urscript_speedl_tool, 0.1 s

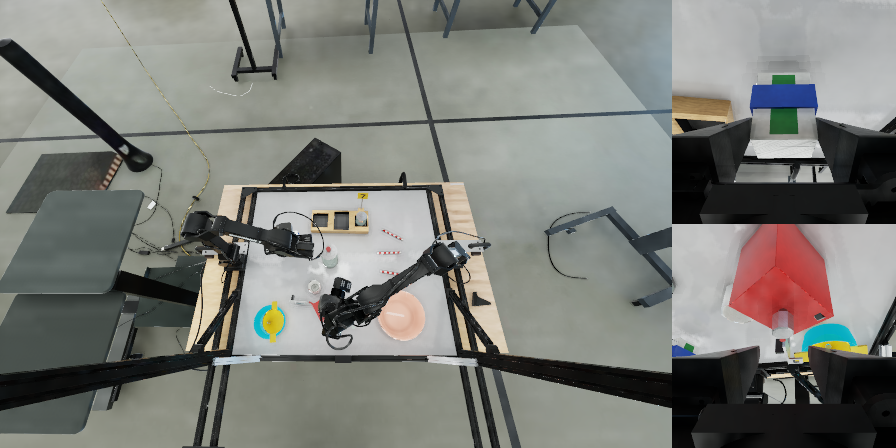R -59 886 96, -60 78 15, -23 1 -97, 43. L -211 937 355, -7 88 47, -99 -1 -12, 56. Camera 1026, -2 91 42, 100 3 0

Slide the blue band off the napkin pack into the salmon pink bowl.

speedl(in_tool([0.000, 0.000, 0.000, 0.00, 0.00, 0.00]), a=5) # right
rq_move(115) # right
speedl(in_tool([0.153, -0.129, -0.191, 0.65, 0.06, 1.23]), a=5) # left
rq_move(208) # left
